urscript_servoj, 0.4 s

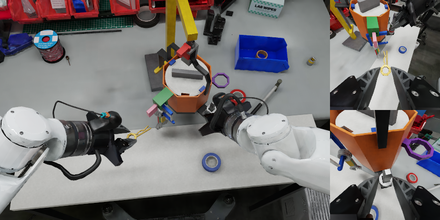R joints 50 -28 -33 -133 144 34 -49, 442 -108 168, 63 21 -74, 41 -91 8, 26. L joints -81 -18 61 -121 -88 51 -40, 362 119 203, 29 -57 -77, -88 -48 2, 24. Camera 94 51 899, 44 -4 -90, -8 -100 0
servoj([0.8665, -0.4974, -0.5737, -2.3182, 2.5049, 0.5985, -0.8472]) # right
rq_move(167) # right
servoj([-1.4164, -0.3135, 1.0626, -2.1067, -1.5294, 0.8910, -0.6937]) # left
rq_move(173) # left

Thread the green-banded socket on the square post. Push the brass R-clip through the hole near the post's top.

servoj([0.8656, -0.4963, -0.5737, -2.3182, 2.5057, 0.5985, -0.8472]) # right
rq_move(255) # right
rq_move(255) # left
